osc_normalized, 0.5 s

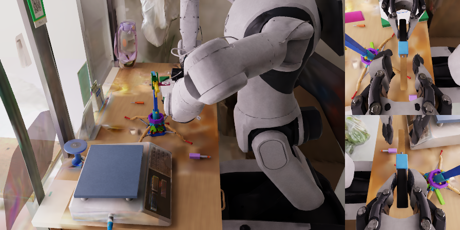R 264 -39 175, 3 87 -50, 100 -2 2, 20. L 266 32 198, -2 -87 -49, -100 1 2, 37. Camera 245 1013 825, 6 -81 -58, -100 -7 0

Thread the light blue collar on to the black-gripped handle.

[0.051, -0.235, 0.371, -0.008, 0.003, 0.092, 0.95, 0.004, 0.002, 0.001, 0.000, 0.000, 0.000, 0.39]
